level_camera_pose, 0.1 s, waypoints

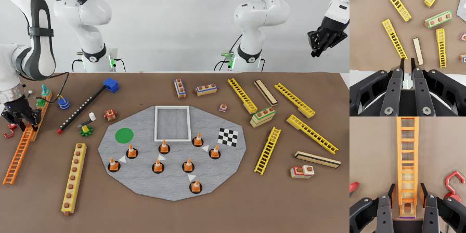R -554 851 551, 1 98 -19, -100 1 -1, 44. L 529 574 715, 0 100 0, -100 0 -9, 14. Camera 890, 3 81 59, 100 -3 0
R362713388501598481400501499044 L632643429500600500400500491014

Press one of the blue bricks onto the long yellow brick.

R362712389501598482400501499045 L632644429500600500400500491014
